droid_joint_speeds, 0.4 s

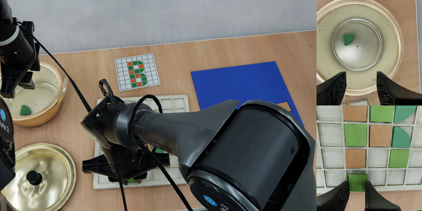R joints 42 99 -50 0 53 49, 181 25 23, -6 -9 -99, -6 -99 9, 24. L joints 7 109 -88 0 68 -71, 396 220 116, 12 2 -99, 98 -18 12, 42. Camera -31 -5 655, 51 -6 -86, -11 -99 0

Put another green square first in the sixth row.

[-0.01, 0.01, -0.01, 0.00, 0.00, -0.01, 0.82, 0.00, 0.00, 0.00, 0.00, 0.00, 0.00, 0.57]
